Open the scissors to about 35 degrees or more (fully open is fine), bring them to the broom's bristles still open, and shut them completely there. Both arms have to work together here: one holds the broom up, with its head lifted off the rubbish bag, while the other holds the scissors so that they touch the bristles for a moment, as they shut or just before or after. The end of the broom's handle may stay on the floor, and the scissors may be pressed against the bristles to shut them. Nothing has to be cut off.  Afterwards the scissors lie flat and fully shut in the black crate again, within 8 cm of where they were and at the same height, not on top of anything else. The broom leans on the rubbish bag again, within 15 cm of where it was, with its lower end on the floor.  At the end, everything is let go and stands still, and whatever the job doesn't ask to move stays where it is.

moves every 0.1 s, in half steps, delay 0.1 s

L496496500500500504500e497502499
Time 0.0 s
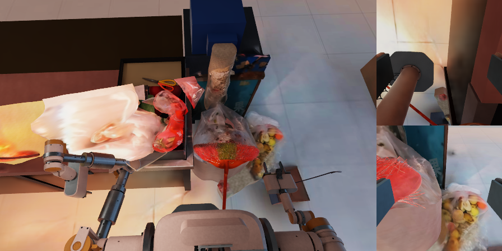C565 R614801334495536593600500505078e634776183 L392755296499600502492498600078e437745315

R503500503 L483484501504500516500e491506499
R503500503 L468466502507500532500e480512499
L460450501508502546500e472520496
L456440503508504555500e468524496
L460434503508504557500e463524494
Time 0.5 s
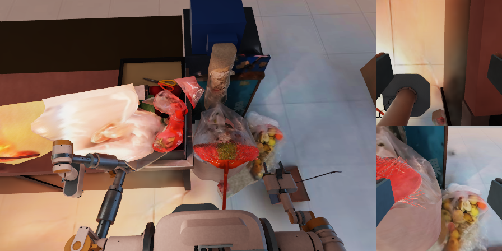C565 R614801334495536593600500505078e634776183 L384746297472596506496492600078e434747315

L468434502506506556500e461522494
L477440501505506550500e465520495
L486452502503504540500e472516494
L494472502503502523500e483510496
L500492500501502508500e493504499
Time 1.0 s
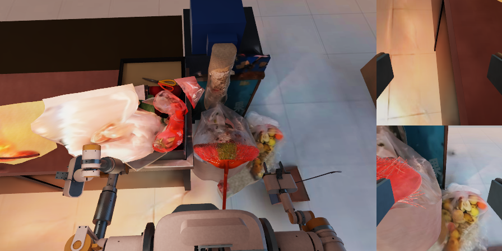C565 R614801334495536593600500505078e634776183 L378731298435575512506489599078e425752313

hold
hold
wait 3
L493500499500498500500e489500500
L467494494497494503500e459500500
L433490484494490507500e420502496
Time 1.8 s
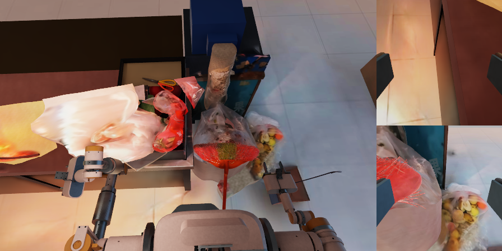C565 R614801334495536593600500505078e634776183 L376730297432572512506489599078e421753313

L404484470490486508500e387502488
L383478457489484511500e363498476
L372472442487482512500e349494463
L372466425487480512500e345488449
L379460416489480511500e351482438
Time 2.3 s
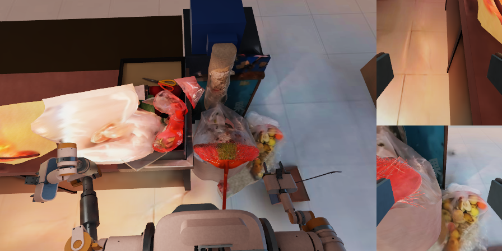C565 R614801334495536593600500505078e634776183 L345724285425566495492499600078e388752305

L393460412490482508500e369478433
L412462417492484506500e390476433
L437468431493486505500e418480443
L465480456495492504500e453490463
L486492482e482498483
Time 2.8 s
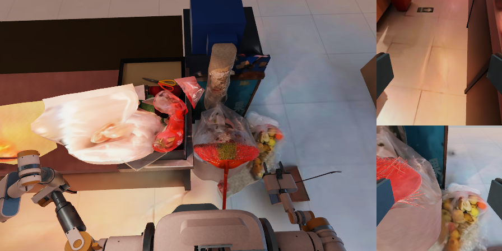C565 R614801334495536593600500505078e634776183 L326715268423560481480505598078e363748293

L497500497
hold
hold
hold
L498498501501500497500e499494503
L488496503503500492500e497484510
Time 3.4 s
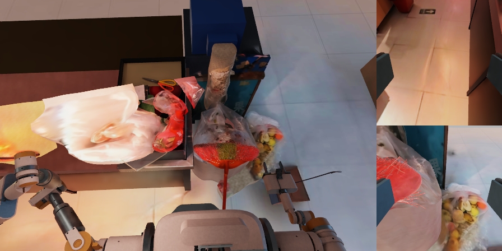C565 R614801334495536593600500505078e634776183 L325715267423560480480506598078e361746291

L473492509509500485500e499468520
L460490514512502478500e498450527
L450490521516506472500e496434532
L442492526520512466500e494418533
L436494535525518462500e494404533
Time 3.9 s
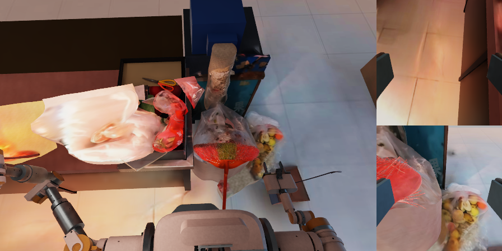C565 R614801334495536593600500505078e634776183 L314713272438578492485498599078e360732297

L432498545531524459500e494392526
L434500562536532457500e492384518
L439496579542540459500e493378509
L451488596544546465500e493376499
L466476611548552469500e495380487
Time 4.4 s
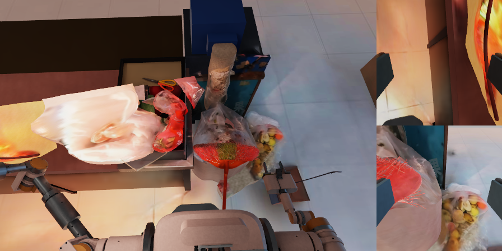C565 R614801334495536593600500505078e634776183 L297712289473590534510467594078e358704301

L479458623553556476500e495382476
L496436627553556482500e495388467
L513416622553554487500e495398461
L526400610551550492500e495410457
L534392594549546497500e495424457
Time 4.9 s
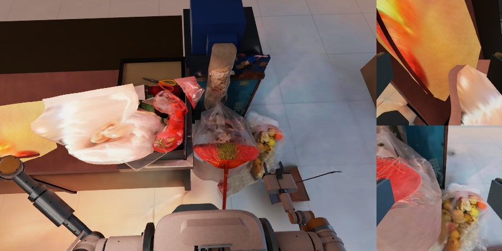C565 R614801334495536593600500505078e634776183 L297697318510568572539430560078e357679294

L537392575544540501500e496436458
L535404555536532503500e496450463
L530424535527524502500e497464471
L518454518516514502500e497480482
L509482505507506501500e499492492
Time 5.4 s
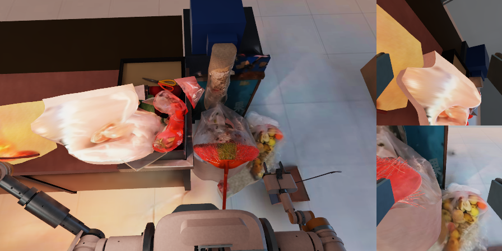C565 R614801334495536593600500505078e634776183 L305674334533543584552417522078e356665286

L502496499
hold
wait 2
L504498509499502503500e503498503
L515490537498508512500e511496511
L531482576496514523500e524494521
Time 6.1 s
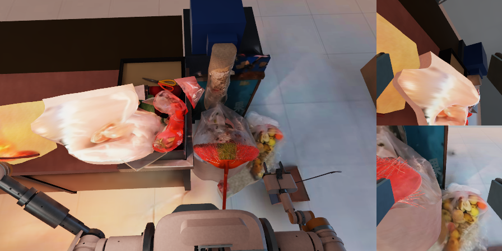C565 R614801334495536593600500505078e634776183 L306672335535542584554418519078e357664286

L554478612497522534500e535490533
L582476642498532542500e546490539
L614480667498540548500e555492544
L651488682500546554500e565494553
L688504689503552555500e575496556
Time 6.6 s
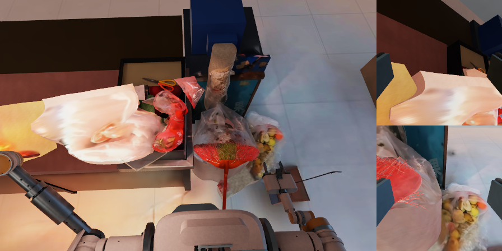C565 R614801334495536593600500505078e634776183 L326667370537557574583444501078e368662294

L723524685502556553500e579500556
L756544672505560550500e582506553
L782568646507566549500e586510551
L796588614507566543500e583512544
L801602580506566536500e572512533
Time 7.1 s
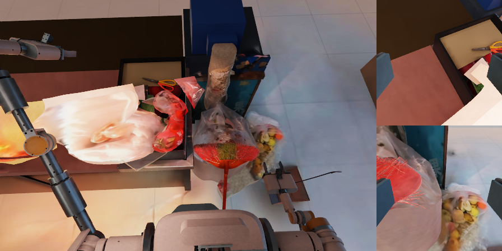C565 R614801334495536593600500505078e634776183 L388677414541572557587489451078e389663309

L791612545506562530500e553506519
L769612513505558524500e533494506
L737634483500554522500e546504511
L679612472501540517500e545514514
L633572471502530510500e537512511
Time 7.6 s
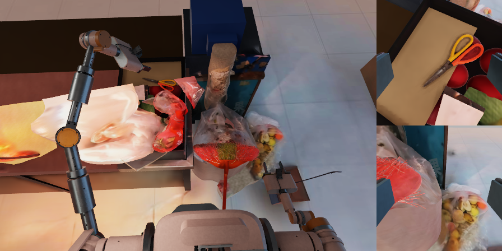C565 R614801334495536593600500505078e634776183 L461707420548580535547511412078e407667316

L574542480500518506500e524506505
L529518492501506502500e512504502
L506504498
hold
hold
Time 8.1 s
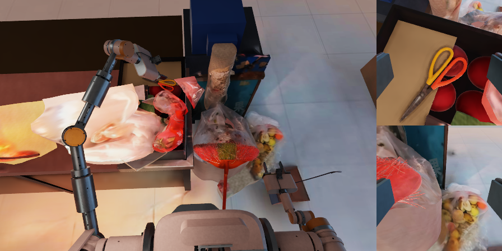C565 R614801334495536593600500505078e634776183 L471712418548581533539513409078e411668317

hold
hold
R500500500500500500466 L500500500498500501476
R500500500500500500466 L500500500500500500476
R500500500500500500486 L499500503500500500492
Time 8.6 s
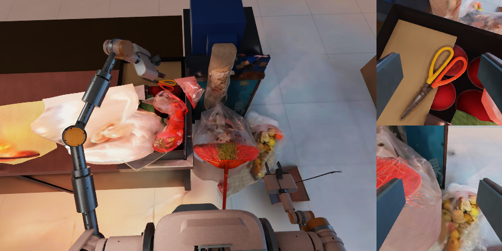C565 R614801334495536593600500505054e634776183 L470712418548581533540513409060e411668317

hold
hold
hold
hold
hold
hold
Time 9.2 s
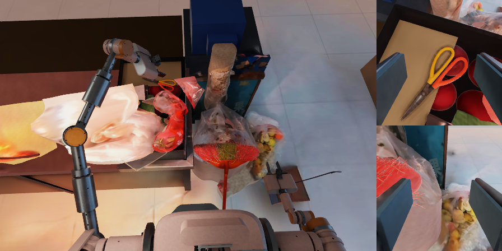C565 R614801334495536593600500505047e634777183 L470712418548581533540513409055e411668317

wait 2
R500494504502500499500e502502504
R500476522510498498500e508510514
R499450546523498497500e513520531
R494424565533496495500e521530550
R489398578540494492500e527536567
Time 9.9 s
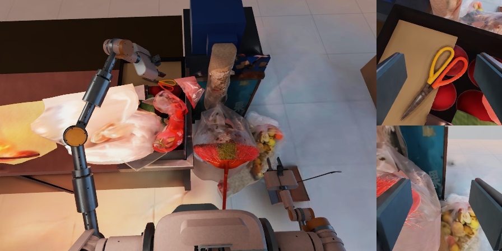C565 R614793340495525597600498506047e636779188 L470712418548581533540513409055e411669317

R483372585548490491500e532538584
R473348582557486487500e537538595
R462332572563482489500e540534609
R449320555565478484500e542528619
R437316537570474480500e543518627
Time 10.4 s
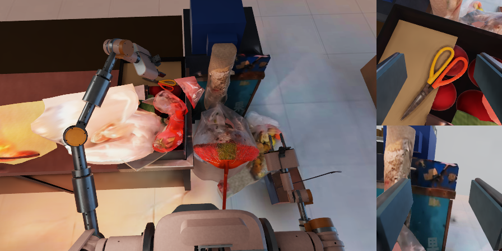C565 R606751361480471594597483515047e647788215 L470712418548581533540513409055e411669317

R426320515570470476500e547508634
R422336493567466475500e547494634
R416354474566466466500e548482634
R415382461560464462500e549470629
R421412455554464458500e546458622
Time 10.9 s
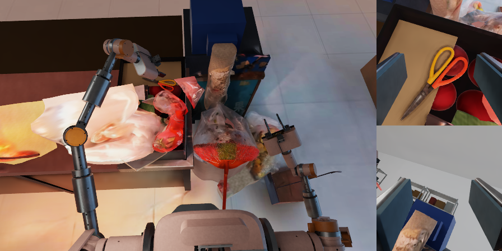C565 R586713358447436556584451523047e657787245 L470712418548581533540513409055e411669317

R432442456548466454500e544450614
R445466462542470450500e542442602
R462488470537476448500e541438589
R476502479531482450500e537436575
R491512489524486453500e533438564
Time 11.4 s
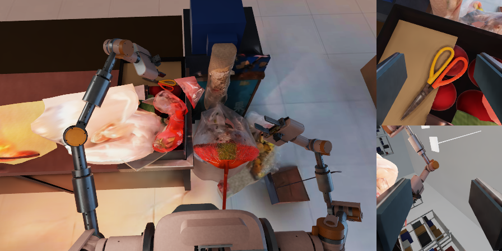C565 R571704347410458509543411515047e669773272 L470712418548581533540513409055e411669317

R501516497519490457500e528444551
R510516504515494462500e524450542
R514514507509496470500e519458531
R514510507506498478500e515470520
R509506505504500488500e509482511
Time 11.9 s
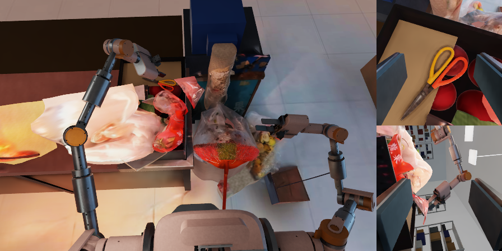C565 R572708347401485500515401507047e674762283 L470712418548581533540513409055e411669317

R505502502e503494503
hold
hold
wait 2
L476548521497494497500e493524509
L430642555491482495500e484570524
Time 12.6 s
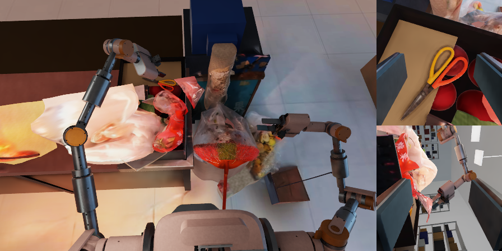C565 R573708348401489500511401506047e675760284 L470713419549581533540512409055e411670317

L413666557490478496500e483580527
L450592527495488498500e488542513
L487522505
hold
hold
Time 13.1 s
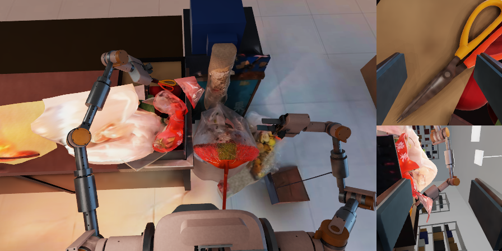C565 R573708348401489500511401506047e675760284 L457736427547581534550508414055e408681321

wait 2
L502516499e498504501
L506546498e487512501
L507552495e486516503
L500530496e494512502
L499508498
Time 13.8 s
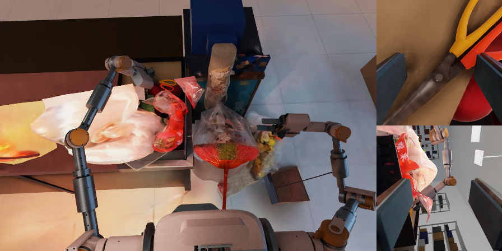C565 R573708348401489500511401506047e675760284 L459743427548581534550507414055e406682321

hold
hold
hold
L500502500500502500460
L500502500500502500460
L499502503501500502465
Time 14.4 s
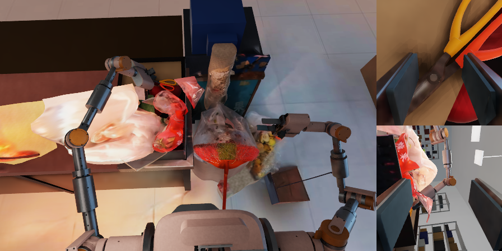C565 R573708348401489500511401506047e675760284 L459743427548581534548508413021e406682321

L498502501498498501480
L500500500500500500486
L500500500500500500486
L498500501500500500486
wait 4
L499454503505498502490e497476493
L494350507515494505490e488426475
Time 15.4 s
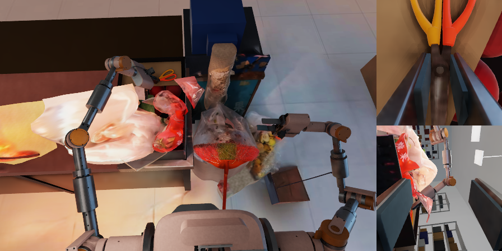C565 R573708348401489500511401506047e675760284 L459743426547582534549508413015e406680320

L496272502526490505490e483392457
L497298499525492503490e483408457
L502402495512500502490e494458481
L503476497
L502496499
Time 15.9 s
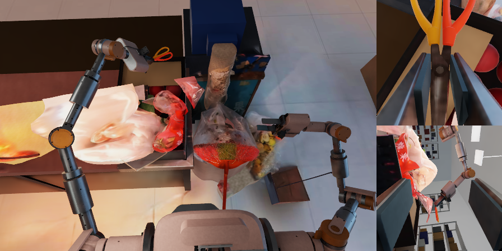C565 R573708348401489500511401506047e675760284 L457706427542577548553521418015e403665314

hold
hold
hold
hold
L554488478498506496490e509490496
L683466410493522492490e541466490
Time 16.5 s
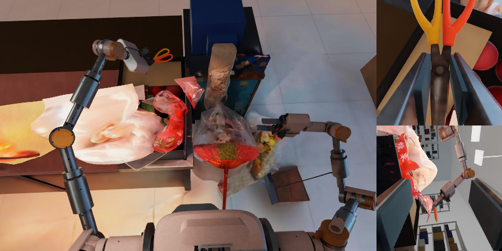C565 R573708348401489500511401506047e675760284 L459707426542577547553521418015e405664314

L812452307484540492490e582442477
L713470356490530496490e559460485
L713486307486536503490e571458477
L753504210479542511490e598446464
L672506287488534507490e567464473
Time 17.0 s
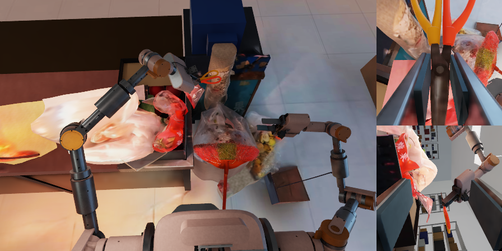C565 R573708348401489500511401506047e675760284 L519699382555580523530507405015e419654309

L605522325492528512490e553474476
L578524349490518513490e547478478
L546516406494514507490e529488486
L508502484
hold
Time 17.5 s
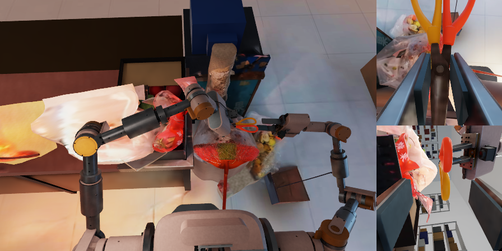C565 R573708348401489500511401506047e674760285 L543704344551586505510500401015e432647304

hold
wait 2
R474494511499494498500e480498530
R426484524499486498500e443490582
R413482525501484497500e434486588
R450488510501490497500e464488549
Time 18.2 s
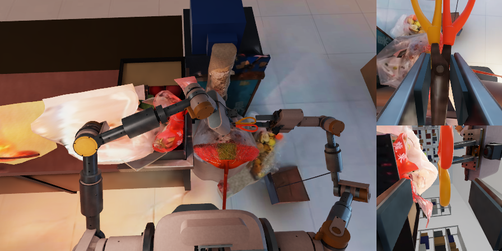C565 R562706351401491493509401506047e670759292 L543704344551586505510500401015e432647304

R487496501
hold
hold
hold
R500500500500500500460
R500500500500500500460
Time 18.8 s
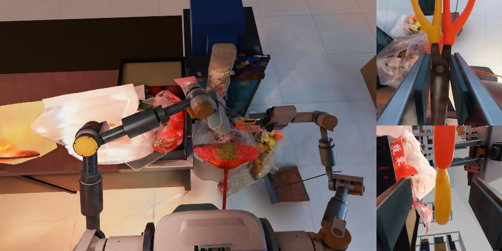C565 R560706352401491491508401506036e666758297 L543704344551586505510500401015e432647304

R500500500500500500475
R500500500500500500492
R500500500500500500493
R500500500500500500493
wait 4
L500500500500500500518
L500502500500500500518
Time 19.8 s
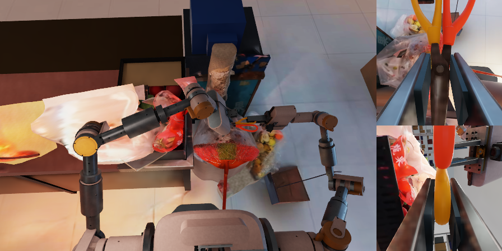C565 R560706352401491491508401506009e666758297 L543704344551586505510500401019e432647304

L500502500500500500508
L499500498
hold
hold
R500500500457496496493 L500500500500500500536
R500500500413492493493 L500500500500500500536
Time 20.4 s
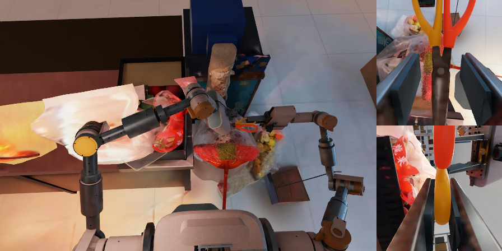C565 R560707352401492491507401514009e666758297 L543704344551586505510500401042e432647304

R501500502406492493493 L500500500500500500516
R501502502406492493493e510492498
R500502500406492491493e506494500 Le495510509
R500500500407492490493 Le496512510
R500498500406492493493
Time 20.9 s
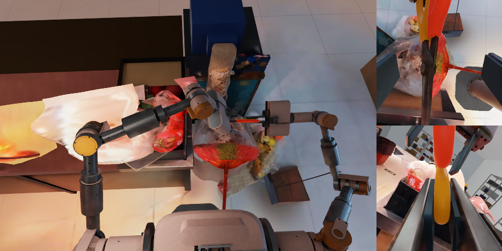C565 R560707352401492491496452588009e670754296 L544703344551586506510500401068e432648304

R500500500406492493493
R500502500450496495493e500500500
R500502500493500499493e490510502
hold
hold
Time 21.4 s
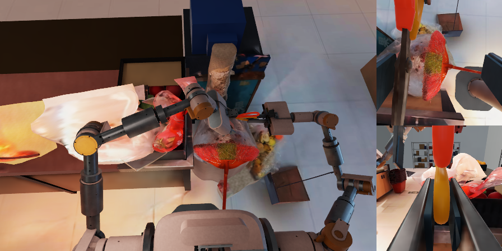C565 R561707353401492492492500600009e672752296 L544704344551586506510500401068e432648305

hold
hold
R487504495500498496493e490502508
R458514483499494487493e470508523
R430522472502494480493e448514536
R419522471505496476493e435518542
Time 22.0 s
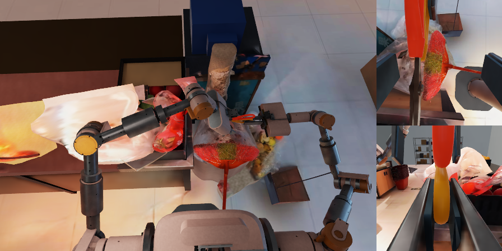C565 R553710350401501489489502599009e667753300 L544704344551586506510500401068e432649305

R427514476505498481493e436516539
R453504487504500488493e456510525
R481498495e480504510
R495498498
hold
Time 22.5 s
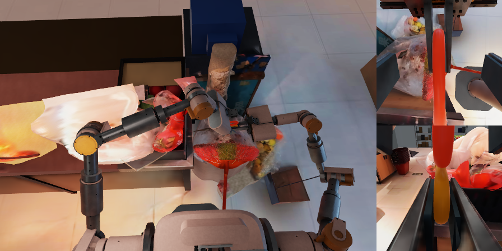C565 R542712346401512488488501599008e657756306 L544704344551586506510500401068e432649305

hold
hold
L500500500500500500460
L498500501500500500460
L500500500500500500460
L500500500500500500467
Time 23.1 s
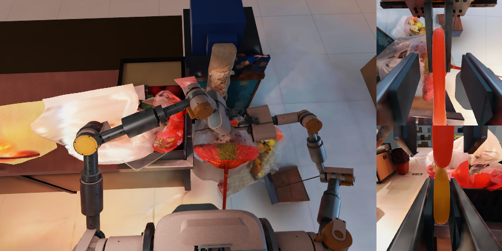C565 R542712346401512488488501599008e657756306 L543703344552586506510500401015e432649305

L500500500500500500486
L500500500500500500493
L500500500500500500493
L500500500500500500493
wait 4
R500500500500500500540
R500500500500500500540
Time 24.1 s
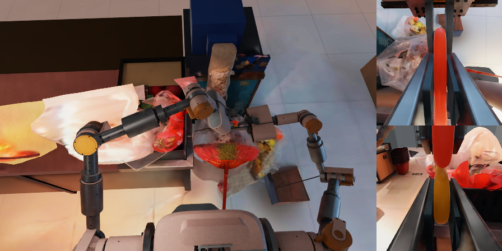C565 R542712346401511488488501599016e657756306 L543703344551586506510500401008e432649305

R500500500501500502540
R500500500501500502530
R500500500500500500516
hold
hold
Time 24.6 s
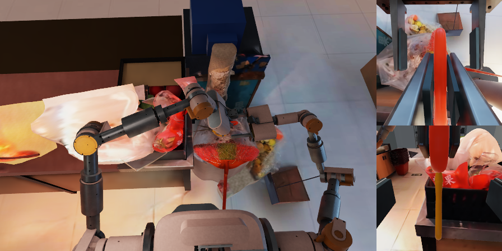C565 R543711346401511489489501599076e657756306 L543704344551586506510500401008e432649305

hold
hold
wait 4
R504516498497500499500e507506491
R514560497489500500500e525520466
R526620489477500501500e548538428
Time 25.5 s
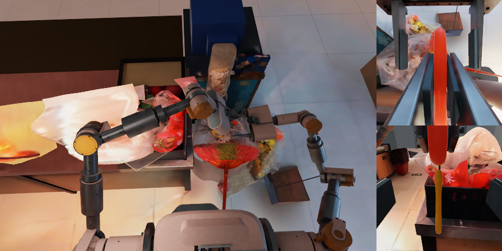C565 R544716346401510489489503599076e661758299 L543704344551586506510500401008e432649305

R540676475462504503500e569546394
R555714456451508503500e584542362
R571738432444514499500e589526342
R585746407438520497500e591502331
R596744381437524494500e587476332
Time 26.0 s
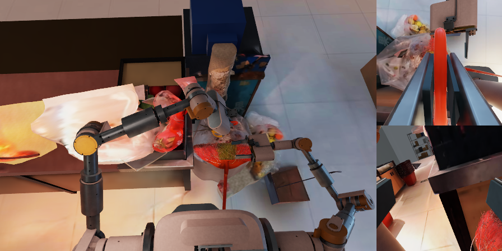C565 R559770332400504495497543590076e679764269 L543704344551586506510500401008e432649305

R603724361440526490500e577452345
R603696350445526486500e564436366
R595660357450524484500e552432394
R579614381462518485500e537440427
R551566423477512490500e521460457
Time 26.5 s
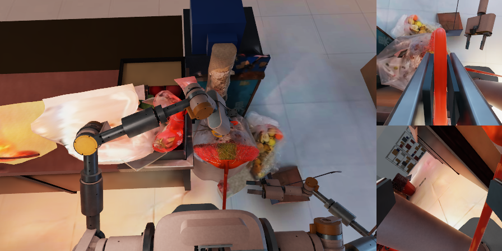C565 R581813300402515511519575563076e694754239 L543704344551586506510500401008e432649305

R520526470491504495500e508484482
R504504494
hold
hold
hold
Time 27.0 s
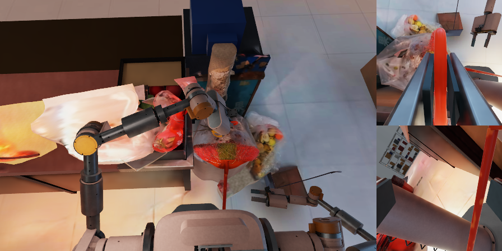C565 R586818294403519514524578557076e694753235 L543704344551586506510500401008e432649305

hold
R489518509499502498500e491516504
R456560531500504494500e466558518
R414602555501506491500e435602536
R377620568502508488500e406626545
R358610571503510490500e390622547
R367582561506510493500e396598541
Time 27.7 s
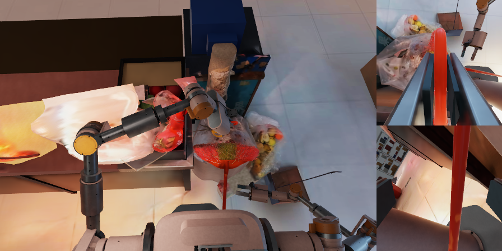C565 R567840306406527520534576556076e683769241 L543704344551586506510500401008e432649305

R407546538503506497500e428560525
R460516514e468524511
R491502504
hold
hold
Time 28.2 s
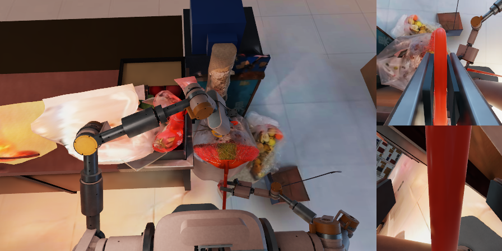C565 R551849312407529523537575555076e669781246 L543704344551586506510500401008e432649305

hold
hold
R500500500500500500460
R502502499500500500460
R500500500500500500460
R500500500500500500460
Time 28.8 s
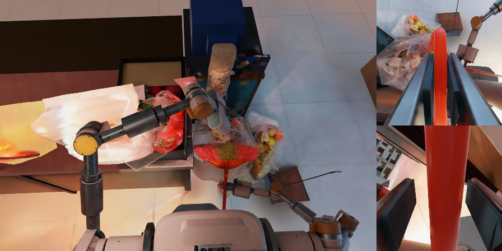C565 R551849312407529523537575555033e669781246 L543704344551586506510500401008e432649305

R500500500500500500475
R500500500500500500481
R500500500500500500481
R500500500500500500481
R507482486504500498490
R513466473506502500490
R520442453513504499490
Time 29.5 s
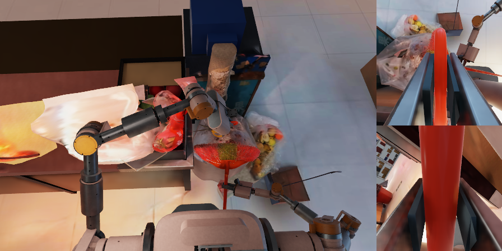C565 R553846310408530525539573557021e673778242 L543704344551586506510500401008e432649305

R524426436515504500490
R525418423517504499490
R523418419519504499490
R519420414519502499490
R516422413516504498490
